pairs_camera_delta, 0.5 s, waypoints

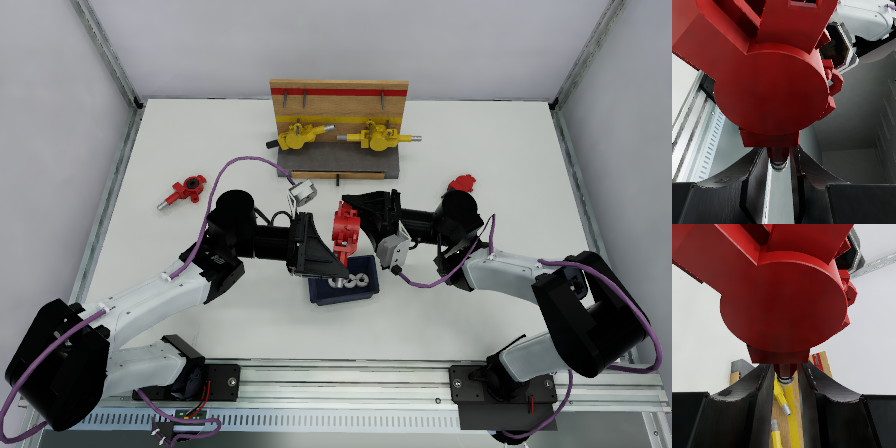R 20 -33 832, -99 -13 -2, 11 -79 -61, 17. L 9 76 760, 100 9 2, 4 -24 -97, 17. Camera 938, 0 -50 -87

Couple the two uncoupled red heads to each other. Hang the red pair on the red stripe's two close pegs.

R: position x=-2 y=-4 z=-3 rotation rx=+2.0 ry=-0.3 rz=-0.4 grip=-17 | L: position x=+1 y=-4 z=-4 rotation rx=-2.0 ry=-0.6 rz=-0.2 grip=-17
